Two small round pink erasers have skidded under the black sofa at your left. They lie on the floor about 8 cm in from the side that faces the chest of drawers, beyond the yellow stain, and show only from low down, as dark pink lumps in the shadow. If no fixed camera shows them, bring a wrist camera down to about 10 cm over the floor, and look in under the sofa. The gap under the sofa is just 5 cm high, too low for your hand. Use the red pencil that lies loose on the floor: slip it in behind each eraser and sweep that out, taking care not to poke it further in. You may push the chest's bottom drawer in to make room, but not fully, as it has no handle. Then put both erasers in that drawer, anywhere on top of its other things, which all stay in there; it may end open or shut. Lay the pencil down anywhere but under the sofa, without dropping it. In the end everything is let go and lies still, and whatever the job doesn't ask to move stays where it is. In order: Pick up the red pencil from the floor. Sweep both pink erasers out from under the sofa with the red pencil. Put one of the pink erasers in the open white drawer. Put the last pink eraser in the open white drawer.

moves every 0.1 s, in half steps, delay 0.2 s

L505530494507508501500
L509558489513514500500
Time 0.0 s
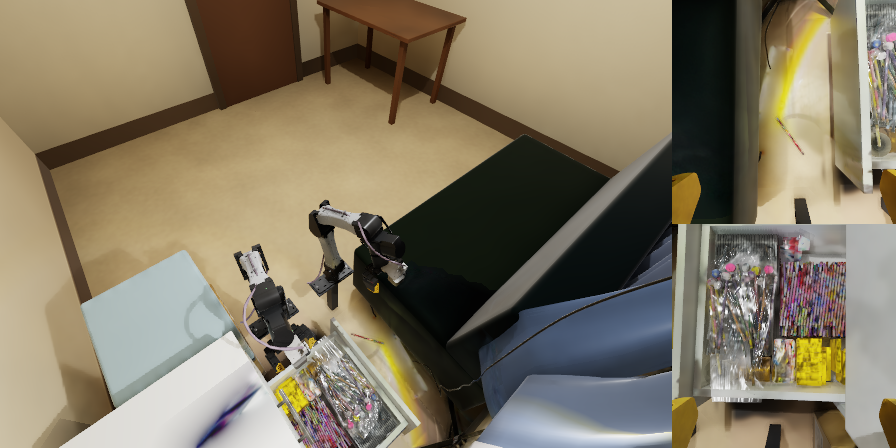C551 R470759323530587462422499437094 L547761388529587461422498438094

L511580483518520499500
L507560488516518500500
L509560489517520498493
L514566486518524496493
L514582483522526497500
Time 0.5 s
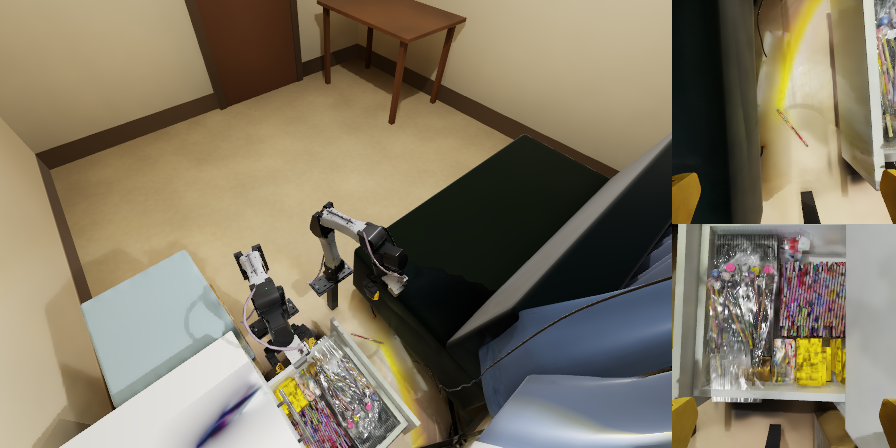C551 R470759323530588462422499437094 L548773385524591466418501443091

L510562490520522498500
L510560490518522496495
L513564487517524495495
L512582484522526497500
L507564491518522499500
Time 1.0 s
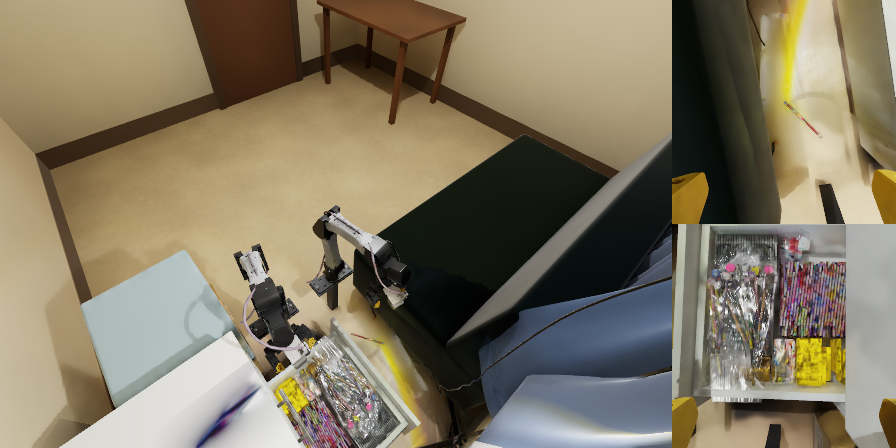C551 R470759323530588462422499437094 L551786382521594473411507454084

L510562490518522496500
L514566488518524496500
L514584486522526497500
L508566493518522499500
L508562493518522499492
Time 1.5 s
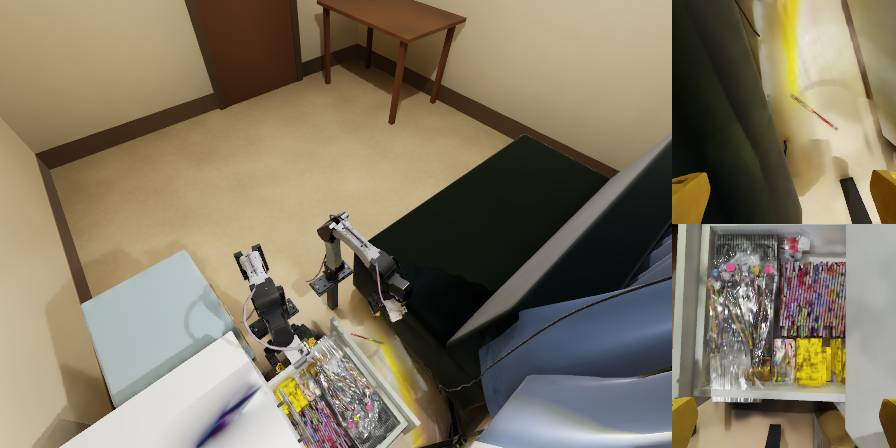C551 R470759323530588462422499437094 L553802379517597482406511467084

L511564489518524496492
L512582484522526497500
L505566494520522501500
L508564493518522499500
L514566488518524496500
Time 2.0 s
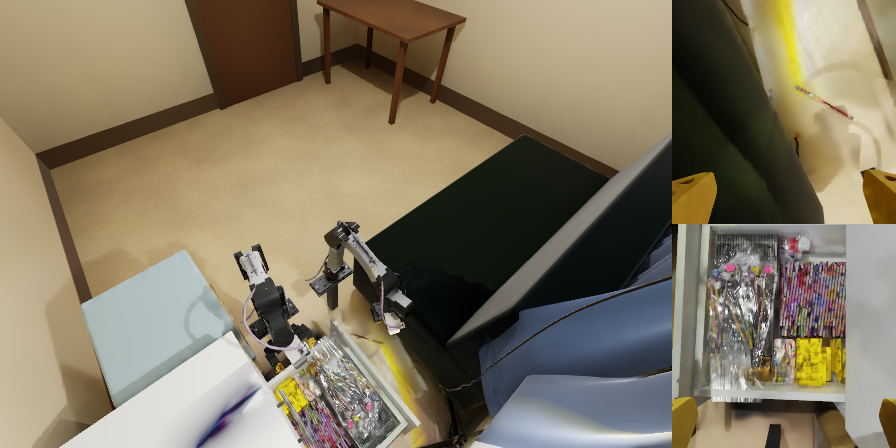C551 R470759323530588462422499437094 L555816377514599492403513480076

L514582486521526499500
L507566495520522501500
L507564495518522499492
L511566489520524498492
L513582487523526500500
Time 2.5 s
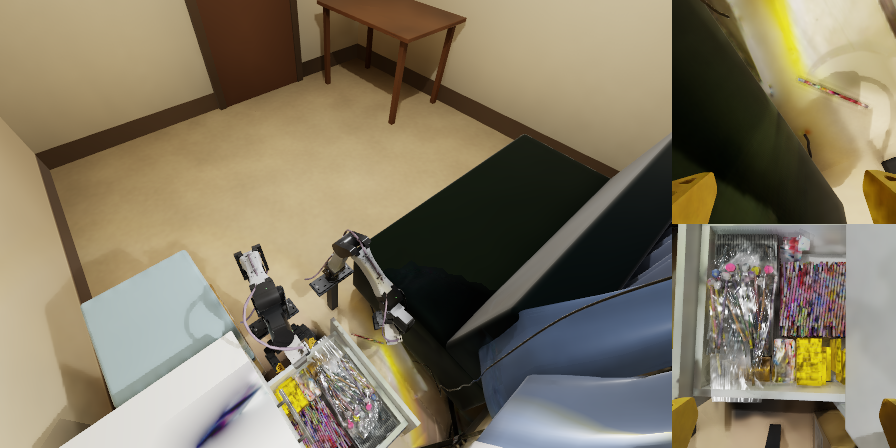C551 R470759323530588462422499437094 L557829374514599500401514493072

L511560489518522499500
L520552481514522496500
L529552470511524493500
L530570468515528494500
L520552481515522497500
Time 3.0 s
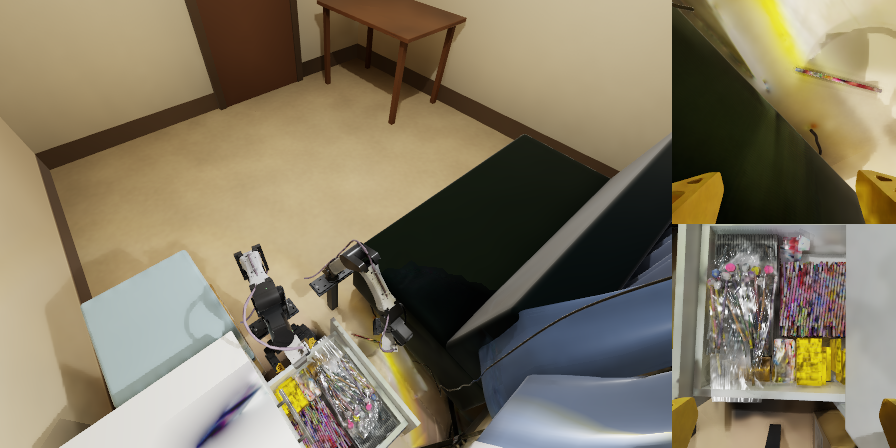C551 R470759323530588462422499437094 L558844372513599511401512506069

L522552479515524497492
L528554471514524496492
L526572470517528495500
L519556479514522496500
L519556479514522496500
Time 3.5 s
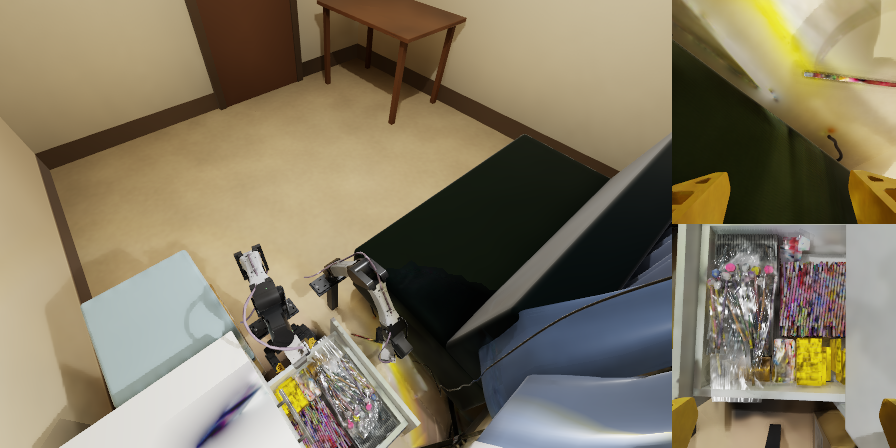C551 R470759323530588462422499437094 L561858369514597521403510520062

L527558473514524496500
L529574470518526496500
L519556479515522497500
L519556479515524497492
L523560477515524497492
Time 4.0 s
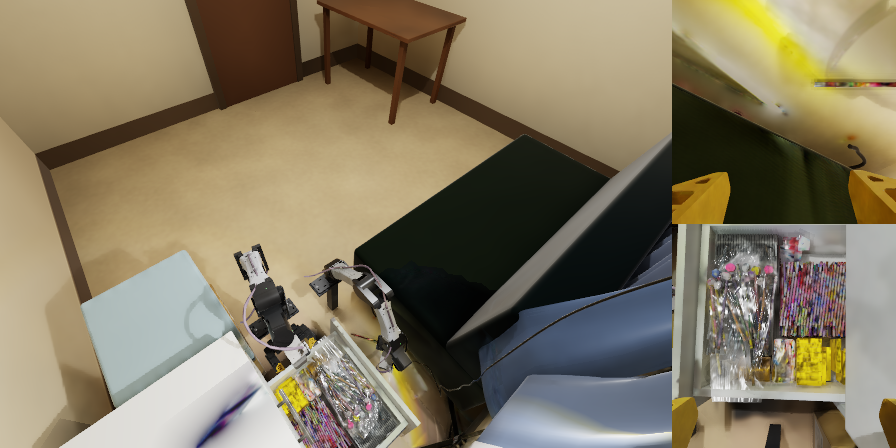C551 R470759323530588462422499437094 L563873367517594529406506533062

L524572476518526496500
L514558488518522499500
L513548490516520500500
L515538484512518497500
L516536482510518497500
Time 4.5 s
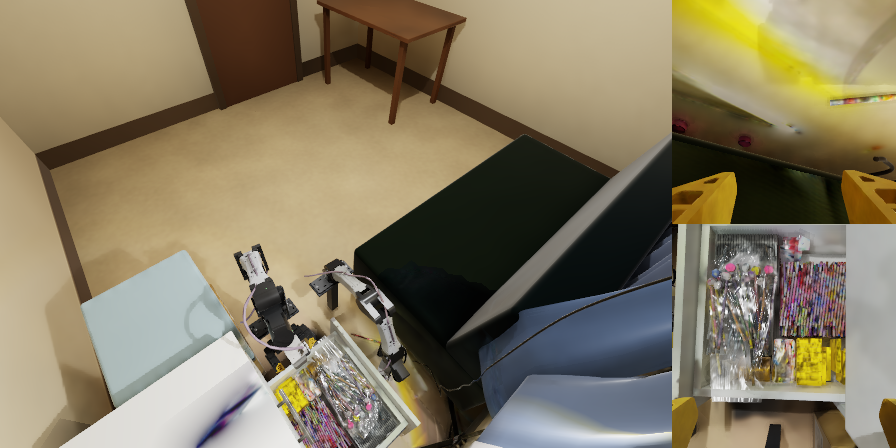C551 R470759323530588462422499437094 L566885364520591536410503544054

L510534490511516499500
L508530493511514499500
L509524492508512499500
L509520492508512499500
L507518491508512499500
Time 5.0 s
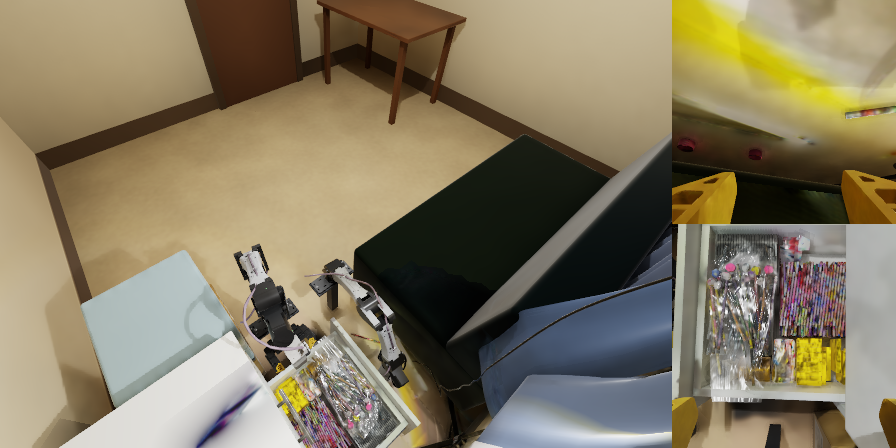C551 R470759323530588462422499437094 L567892362523589539413501549054

L506518492508510499500
L505520494507510501500
L504516495506508499500
L505510497503508500500
L504504498503506500500
